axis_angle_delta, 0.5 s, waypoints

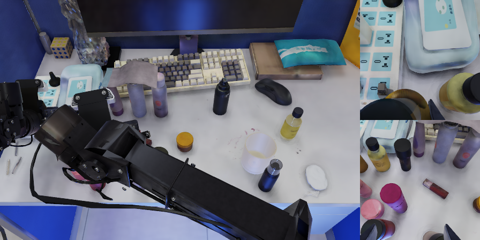R 337 166 208, 71 19 -68, 27 -96 2, 62. L 463 375 98, 71 4 -70, 7 -100 0, 40. Camera 5 -2 710, 60 3 -80, 4 -100 -1

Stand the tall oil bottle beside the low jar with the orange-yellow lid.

right position: 0.0 0.0 0.0; rotation: 0.24 -0.95 -0.18 0.1; gripper: 6.3
left position: -1.3 -0.9 6.5; rotation: 0.00 -0.01 -1.00 2.1; gripper: 0.0
